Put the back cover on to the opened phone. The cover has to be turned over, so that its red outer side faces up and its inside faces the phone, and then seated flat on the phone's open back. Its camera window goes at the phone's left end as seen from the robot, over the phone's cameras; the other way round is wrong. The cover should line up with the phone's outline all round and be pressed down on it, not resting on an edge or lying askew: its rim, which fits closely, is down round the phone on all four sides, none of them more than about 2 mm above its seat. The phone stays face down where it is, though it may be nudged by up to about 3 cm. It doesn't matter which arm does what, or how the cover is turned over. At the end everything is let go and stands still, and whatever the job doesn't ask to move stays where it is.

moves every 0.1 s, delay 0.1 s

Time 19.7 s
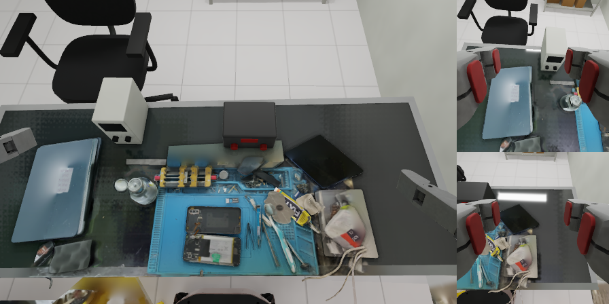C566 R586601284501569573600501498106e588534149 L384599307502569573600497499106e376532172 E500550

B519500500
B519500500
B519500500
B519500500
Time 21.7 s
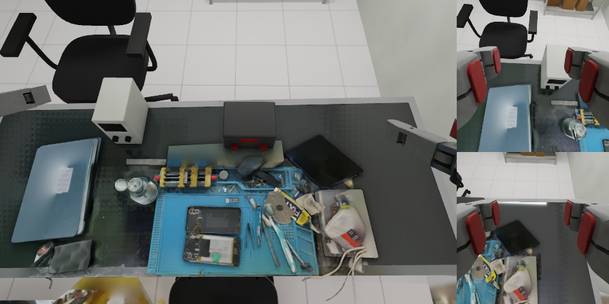C566 R586601309501569573600501498106e589534174 L384599332502569573600497499106e377532197 E500550

B519500500
B514500500
B510500500
B505500500
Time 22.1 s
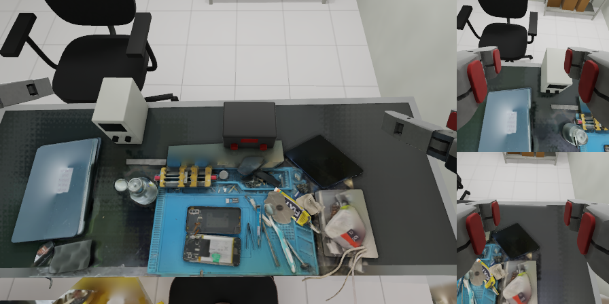C566 R586601313501569573600501498106e589534177 L385599336502569573600497499106e377532201 E500550

hold
hold
hold
hold
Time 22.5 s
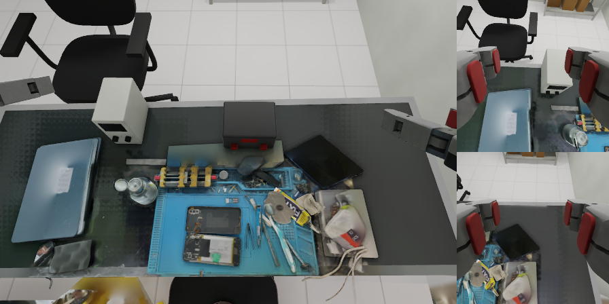C566 R586601314501569573600501498106e589534178 L385599337502569573600497499105e377532201 E500550

hold
hold
hold
hold
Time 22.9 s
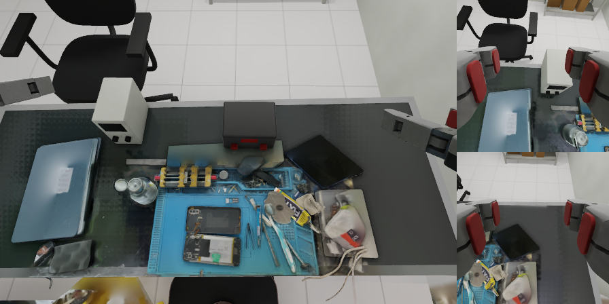C566 R586601314501569573600501498106e589534178 L385599337502569573600497499106e376532201 E500550

hold
R488497495498502507460 L507493491500505499500
R476494491496504514460 L515486483501511497500
R467492489495505519460e514499504 L519479476501515496500
R458490486494506524460e516498503 L522478469501518496500
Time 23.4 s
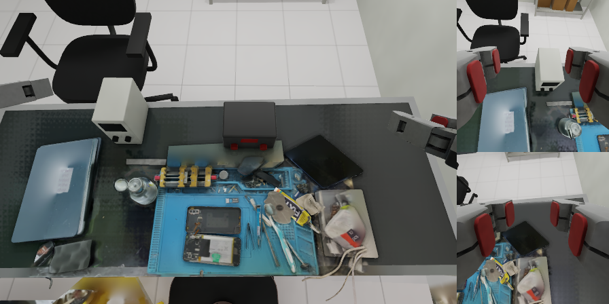C566 R577599310492572569598520491023e590534179 L390594330516568572599493485105e365530197 E500550

R456489485493506525500 L524476467502520496500
R455488485492506526500 L524476466501520496500
R453487485490507526500 L526474465502520495500
R453488485489507525500 L525474466504520494500
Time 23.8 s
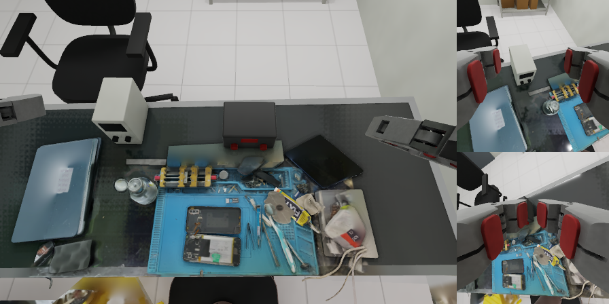C566 R557595303470573562581553477024e592534180 L402582316542563565589486456106e342519192 E500550

R453489485488506524500 L524477465504520495500
R453489484486507524500 L524475465504520495500
R453488485485506523500 L525475465504520494500
R454488485484506523500 L523476466505518493500
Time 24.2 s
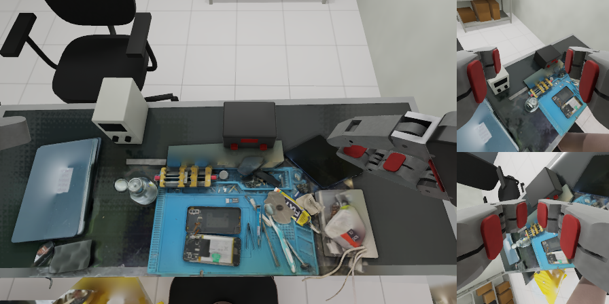C566 R536590297449569551554572457024e587534185 L413571301566554553570484430105e326503191 E500550

R455487486483506522500 L526471467507519492500
R454488485482505520500 L531465467508519490500
R453489485480504520500 L528465471509517489500
R452489485479504520500 L527470469508517490500
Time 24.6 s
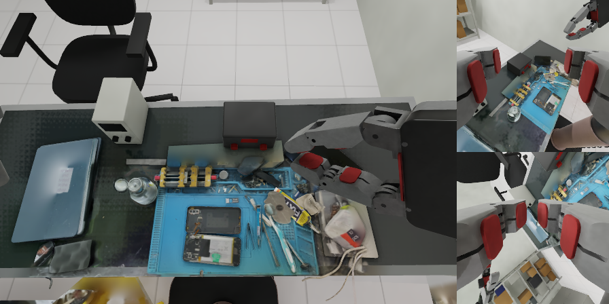C566 R518586290433563540529571436024e583534190 L424561286583542538547484413105e326503192 E500550

R454488486479504518500e480496517 L527471472508516490500
R453488485478503517500e479496517 L527472471509516490500
R452488485477502516500 L528472469509516489500
R452489484476502515500 L528472469509516489500
